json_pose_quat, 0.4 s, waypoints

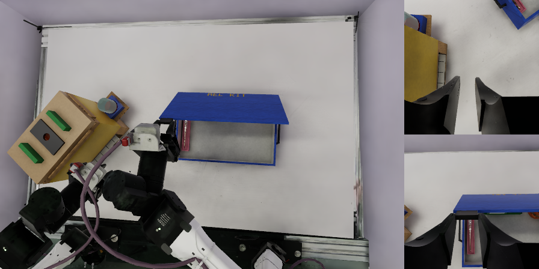R 377 -19 290, 95 -3 -32, -3 -100 0, 30. L 257 160 223, 66 -36 -66, -58 -80 -14, 21. Camera 327 -194 896, 5 13 -99, 4 -99 -13
{"right": {"position": [0.377, -0.019, 0.290], "rotation": [0.007, 0.813, -0.012, 0.582], "gripper": 0.030}, "left": {"position": [0.257, 0.160, 0.223], "rotation": [0.065, 0.859, -0.306, 0.405], "gripper": 0.021}}

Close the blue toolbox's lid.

{"right": {"position": [0.319, -0.018, 0.230], "rotation": [0.009, 0.865, -0.007, 0.502], "gripper": 0.019}, "left": {"position": [0.257, 0.159, 0.223]}}
